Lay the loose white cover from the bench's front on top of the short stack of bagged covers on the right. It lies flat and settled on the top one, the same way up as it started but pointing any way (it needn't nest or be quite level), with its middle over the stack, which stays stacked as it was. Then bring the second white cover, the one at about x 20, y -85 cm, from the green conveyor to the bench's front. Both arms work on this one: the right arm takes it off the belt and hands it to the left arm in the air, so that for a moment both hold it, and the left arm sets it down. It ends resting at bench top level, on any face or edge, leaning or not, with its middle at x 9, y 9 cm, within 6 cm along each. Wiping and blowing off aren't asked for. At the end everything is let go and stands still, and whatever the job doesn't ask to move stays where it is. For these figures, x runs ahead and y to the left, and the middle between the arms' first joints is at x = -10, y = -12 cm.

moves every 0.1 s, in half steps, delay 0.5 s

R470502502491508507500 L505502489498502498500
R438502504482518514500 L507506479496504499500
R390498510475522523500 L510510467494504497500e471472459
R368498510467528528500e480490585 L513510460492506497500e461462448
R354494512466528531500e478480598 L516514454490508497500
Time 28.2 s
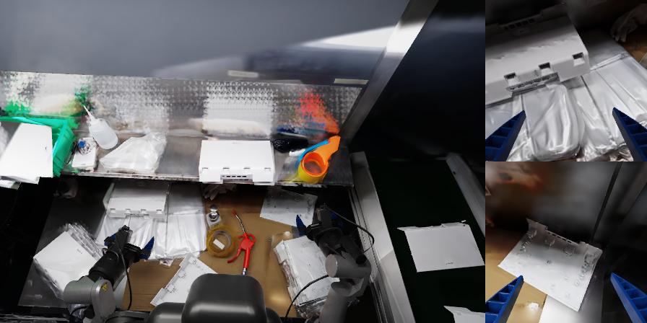C561 R575776347485561578598498520103e568769244 L413781330524560576595502469102e412769219

R366496511465528525500 L517512456491506495500
R376496508467532526500 L515512458492506497500e476460455
R387498502467532522500 L513512456490506497500e468454454
R434500486466540514500e588394594 L516514454490508497500
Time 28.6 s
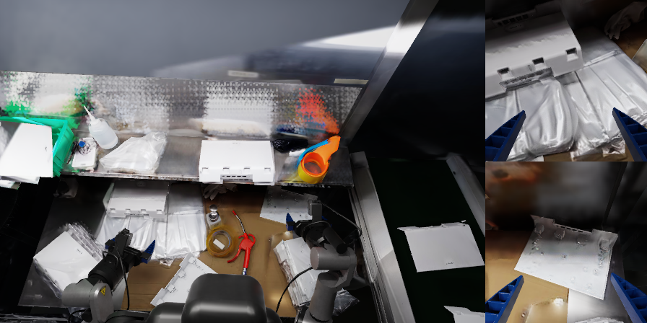C561 R558777348487573568599517500103e565768254 L415782324527562573594499466102e410766214

R458496473465548508500e571386588 L517512456491506495500
R513492456469554498500e577374569 L515512458491506495500
R548488446474556489500e573368551 L513512456489506495500e486462468
R587484439479556480500 L513512456489506495494e482458468
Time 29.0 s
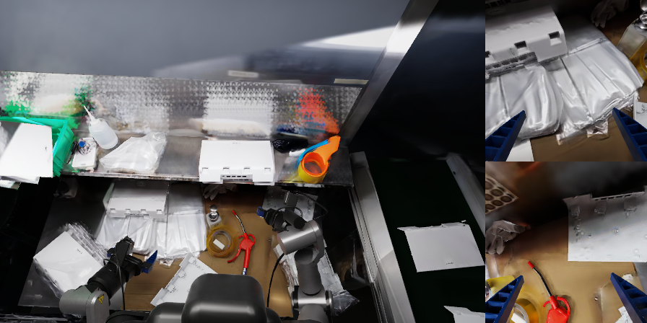C561 R533777348485584551590534472103e568758272 L419784316532566568592494462102e407760206

R603480435483550476500 L515516456489508495494
R611472436487548475500e560378495 L515516458489508495492
R615464439491546475500e554382483 L515516456489508495495
R619448455499540476500 L513518456487508496489e487466479
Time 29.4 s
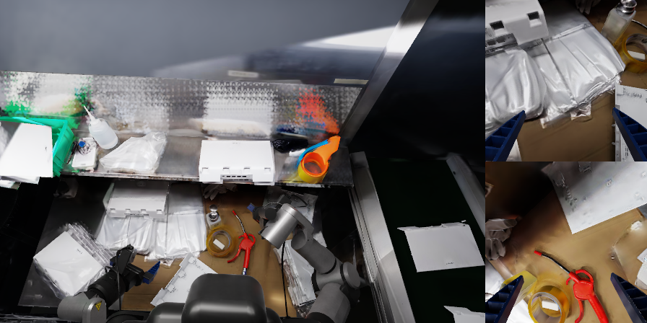C561 R530777339496594534570526434103e582738284 L422787307538568563590488458102e405754200

R618440463505534477500 L511520456487508494491e482462482
R616430475513528478500 L513520456487508494484
R615424484517522478500 L511520456487508494489
R610416494519516477500 L513522456485510494481
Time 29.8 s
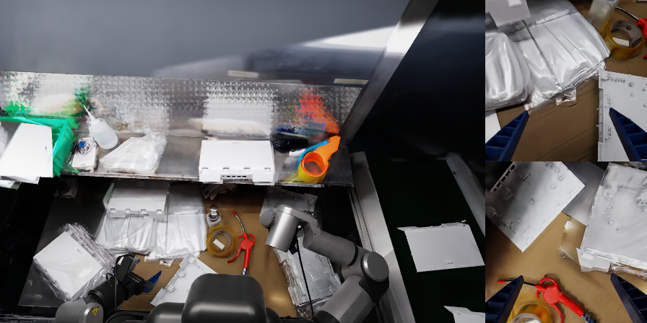C561 R551772325521596519544508411103e594715284 L425789299544571556587482454093e403748195

R607414499522512479500 L511524458485510494486e475472497
R607414503522512479500 L511522458485510492479e472468500
R609416504520514481500 L509524457485510492485
R611422504514516484486e511450426 L508520465487508494485
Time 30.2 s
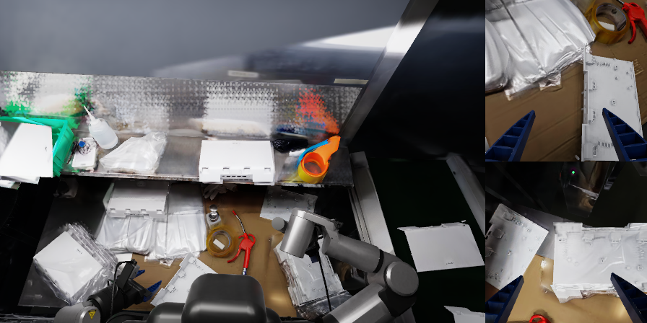C561 R573759319538590520526510404103e602699275 L428793290550573547583475451074e401742192

R618426505510520485486e506458437 L507514473491506495492
R622434507503524490473 L504508485496504499500e482478502
R624442507497528494480 L501504494e480476502
R628454508492534497463 L501502496
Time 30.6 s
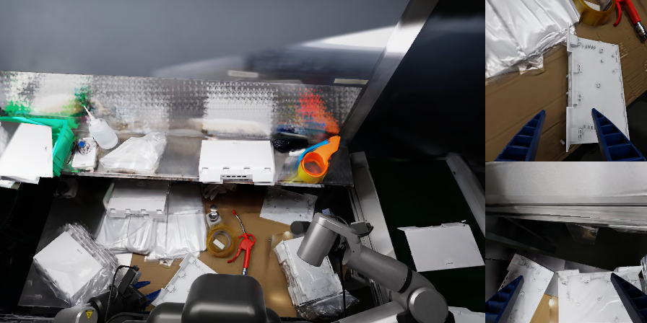C561 R594743320552580528521520404103e608687262 L430797282557574536578465448048e398738192

R628462508484536500473
R594478510484528504471
R570478509490522503484
R531488508496512500492
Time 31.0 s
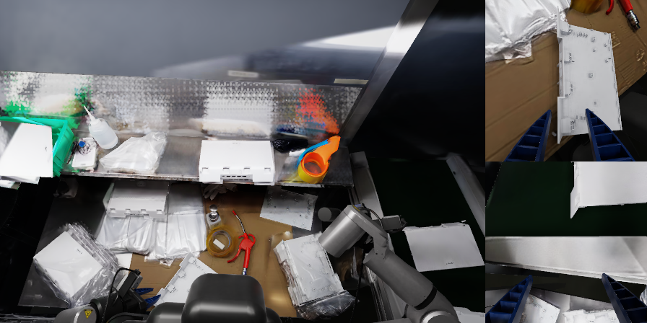C561 R617730321562575521509520402072e608681254 L431799279559575531576463447040e396736192

R507496505
R497500504
R497502504
R497502504
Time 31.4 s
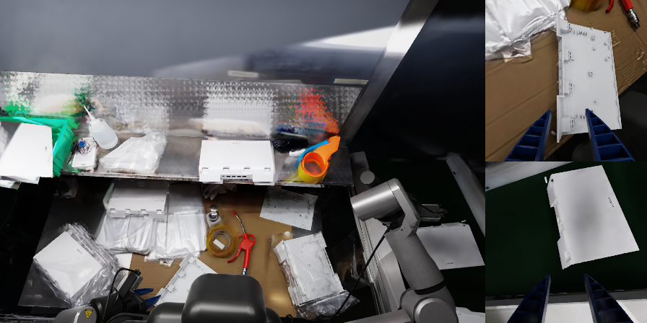C561 R639724322564577501489510401032e607681259 L431799279559575531576462447040e395735192

R497502504
hold
hold
hold
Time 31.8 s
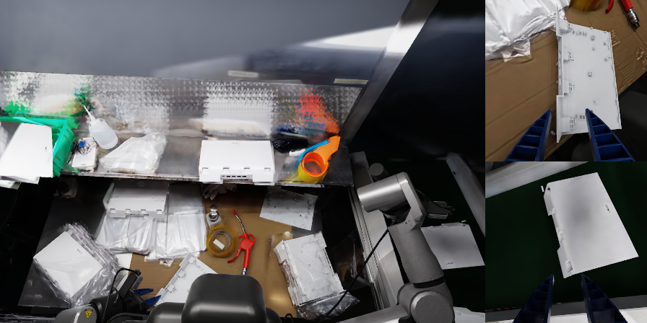C561 R640723323564577499486510401031e606680262 L431799279559575531576462447040e395735192

L499520504500500500486
L499540510500500500486
L506552513500500500486
L516554512500500500493
L517540506
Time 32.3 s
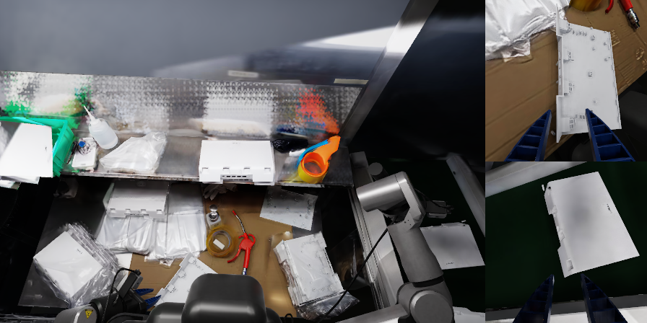C561 R640723323564577499486510401031e605680262 L431799279559575531576462447040e395735193

L515526504
L506514503502498500480
L502506502502500500480
L498502500500500500492
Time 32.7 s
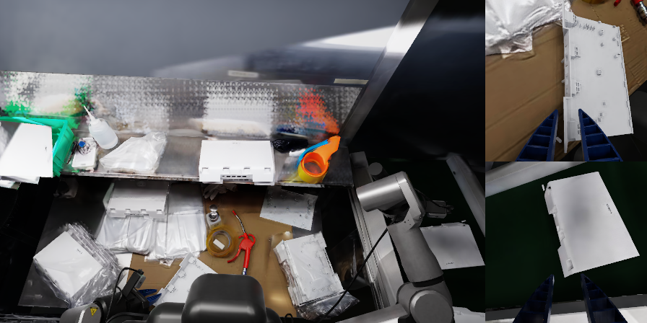C561 R640723323564577499487510401031e605680262 L432809281558575531576462448021e395739195

hold
hold
hold
hold
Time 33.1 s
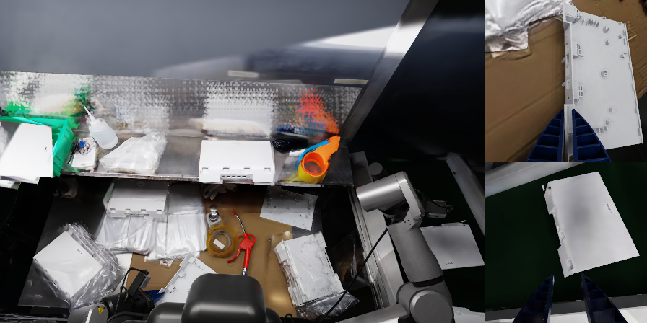C561 R640723323564577499487510401031e605680262 L434812281559575531576462447004e397741195

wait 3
L502470498500504498497
L503438496502508498497
L524416531508518497497
L542414563507524495497
L554412592511528495497
L557418598511530495497
L574428590511528495497e436502651
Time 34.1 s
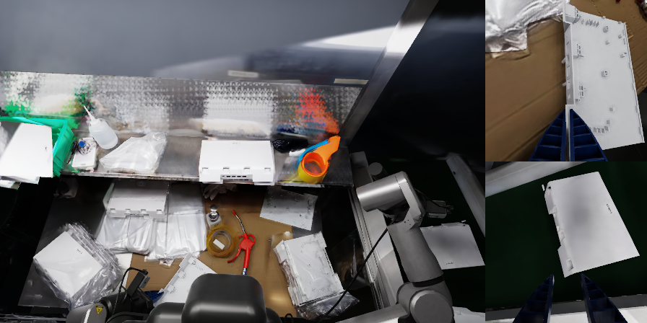C561 R640723323564577499487510401031e605680262 L435806281560574530574461446004e393741199

L587436582509524495497e454494651
L609456553507520495497
L625470533506516497497
L636482509504514498497
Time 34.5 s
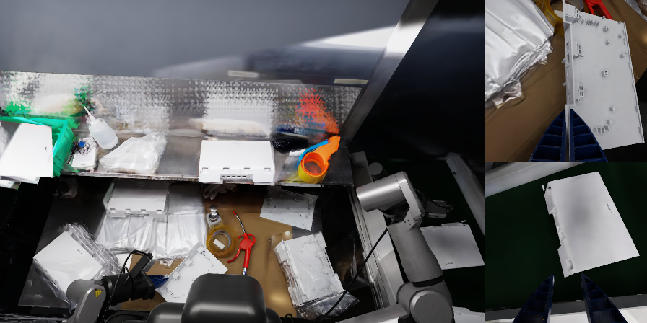C561 R640723323564577499487510401031e605680262 L444790296567571522563461432004e383742216

L639486503505510495497
L641488496505510495497
L641488496503510496497
L641488496503510496497
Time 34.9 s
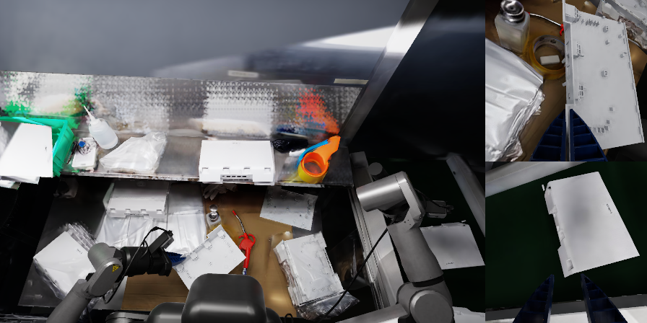C561 R640723323564577499487510401031e605680262 L463782308571569516554463424004e378745243

L639490497502510498497e595524595
L638490495502510498497e598512590
L637490497504508498497
L636492495504508498497
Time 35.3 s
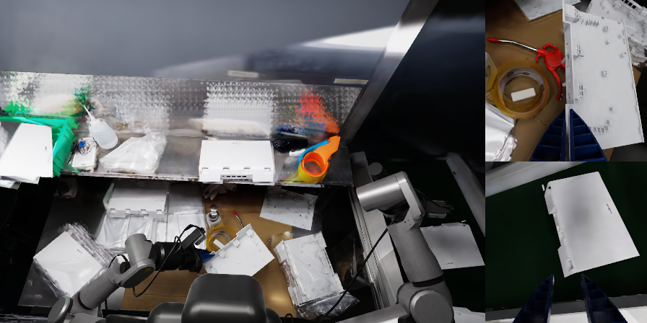C561 R640723323564577499487510401031e605680262 L493781310572568514549464421004e392755265

L636492495501508496497
L636492495501508496497e607482553
L636490495502508498497e605468551
L608490496504508500497
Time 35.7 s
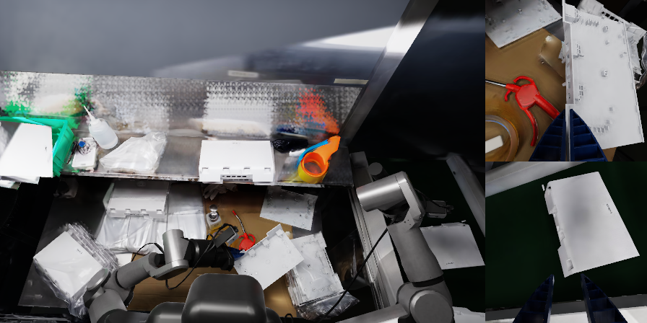C561 R640723323564577499487510401031e605680262 L517780310573567513547464419004e410759280

L582490494502506498497
L542494497
L517494494e506486513
L505496495e495488511
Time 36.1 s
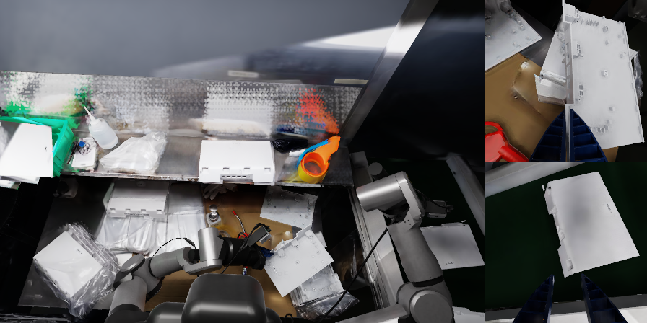C561 R640723323564577499487510401031e605680262 L543780311574566510543465417004e430758289

L503496496
L503496496
L503496496
L503496496
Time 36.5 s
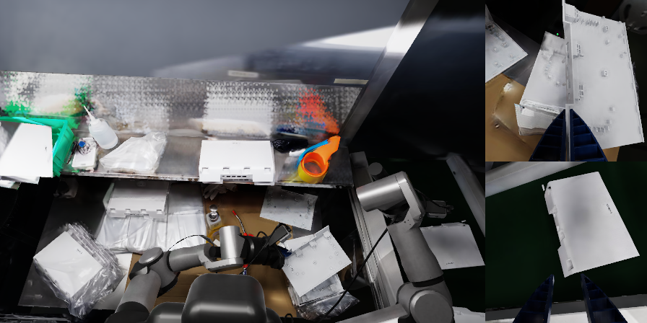C561 R640723323564577499487510401031e605680262 L553779311575566509541465416004e441755292

L502496498
L502498498
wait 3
L501520496
L501540492
L499558490
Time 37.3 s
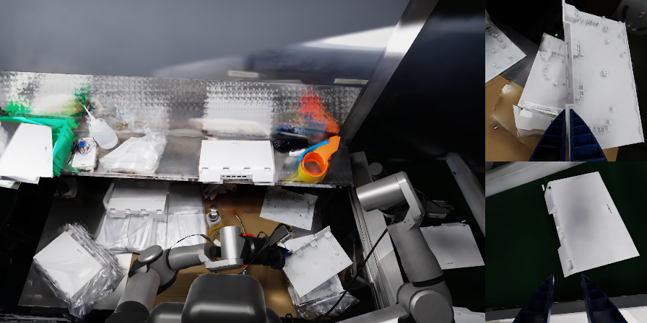C561 R640723323564577499487510401031e605680262 L554779310575565509540465415004e440755293

L501558494e487508494
L501544496e488498503
L498530502
L498512502502500500533
L496508502502500502533
L496506502500500502524
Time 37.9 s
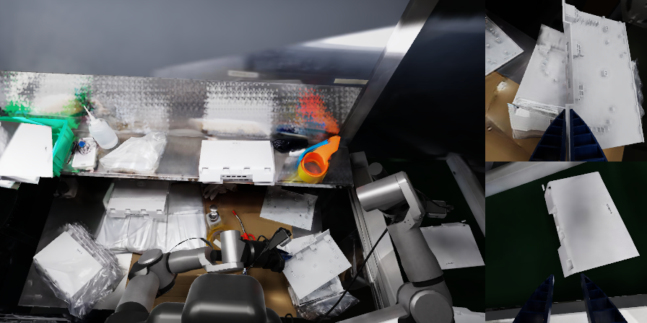C561 R640723323564577499487510401031e605680262 L555787308576565508540465415004e439756291

L496506502500500502505
L496504502
L496504502
L498504502
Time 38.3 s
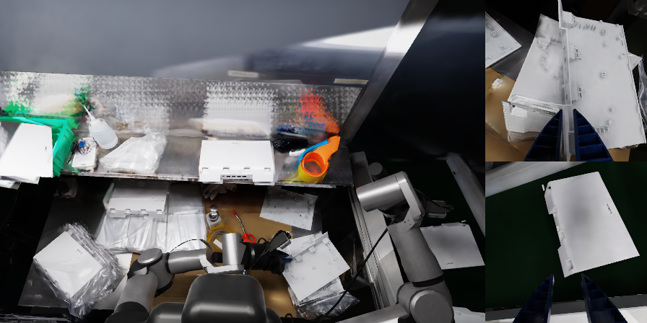C561 R640723323564577499487510401031e605680262 L555790308576565509540465415033e438756291

hold
hold
hold
hold
R496526497498486500500 L484474498
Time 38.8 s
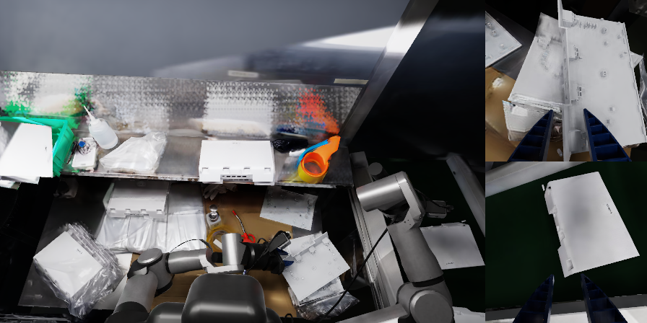C561 R640723323564577499487510401031e606680262 L555791309575565509540466415035e438756291

R489552493494472501500 L465446496
R496578480490464499500 L436424508510506487500
R498592482490462499500 L414422519521512473500
R517584488492478499500 L393438532528514466500
R534568496496494499500 L387444534533518462500
R542544499 L393456534530518464505
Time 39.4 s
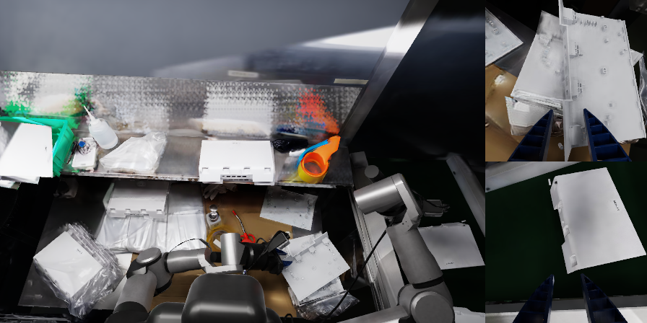C561 R637728324564577505497509400031e607681259 L551787308574566509540466415035e432755291

R528520495 L429474527517508478505e417470464
R524512499 L446486519510506485500e451488466
R516508502 L448478517514506480500
R516508498 L438478532515504478500
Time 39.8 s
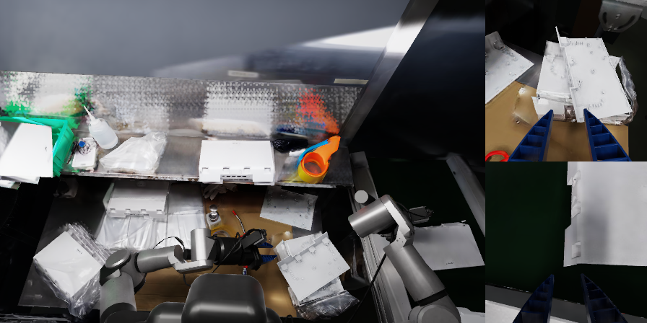C561 R640745325562577514516505401031e609682252 L530770313591541509518480404036e408751287

R506506501 L441476526515506478500
R510506499 L425466530519510473500
R508504499 L442472523513508478500
R506504499498500500486 L426466534519508471500e520540465
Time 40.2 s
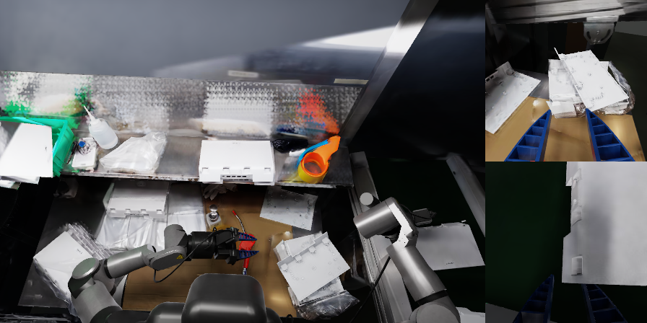C561 R644747325563577513515505401031e609683252 L519766316596529506510489401040e394748280

R504502500498500500486 L403452532531516462500
R502502498500500500487 L406458540524510465505
R502502498500500500494 L431466531517508476505
R502502498500500500494 L468482516508506487500
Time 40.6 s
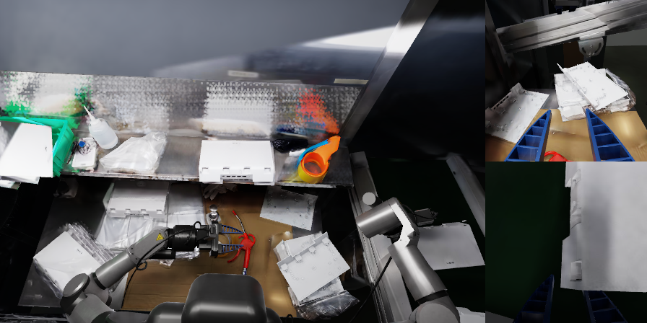C561 R645748325563577513515505401031e609683252 L507760321599513502502501400040e392753272

R506500497 L491492509
R506500497
R506500497
R505500495500502500495
